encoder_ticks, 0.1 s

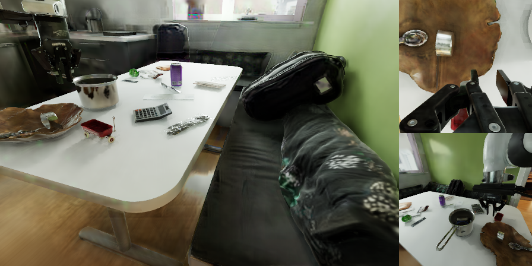R joints 26 9 -1 -132 1 137 97, 457 215 155, -8 -3 -100, 95 29 -9, 28. Camera 266 -514 324, 66 56 -50, 65 -76 3
2340,2147,2041,548,2059,3610,3153,28

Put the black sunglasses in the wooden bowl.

2350,2231,2046,678,2037,3539,3138,28
